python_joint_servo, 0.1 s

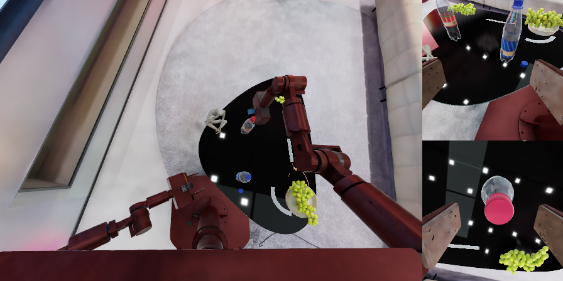R joints 161 -97 -81 -37 -12 85 -93, 591 -250 256, -1 -1 -100, 100 6 -1, 64. L joints 80 74 -26 -82 -17 0 22, 245 56 242, 33 -82 -47, -93 -37 0, 74. Base. Head 0 76. Camera 271 -1 995, 24 -1 -97, 0 -100 1
right.servo_j([2.805, -1.700, -1.418, -0.651, -0.211, 1.490, -1.617])
right.gripper.move(0.064)
left.servo_j([1.390, 1.294, -0.446, -1.423, -0.292, 0.007, 0.388])
left.gripper.move(0.074)
base.move(0.000, 0.000, 0.000)
head.move(-0.001, 1.324)

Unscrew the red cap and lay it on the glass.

right.servo_j([2.812, -1.694, -1.416, -0.604, -0.210, 1.452, -1.617])
right.gripper.move(0.052)
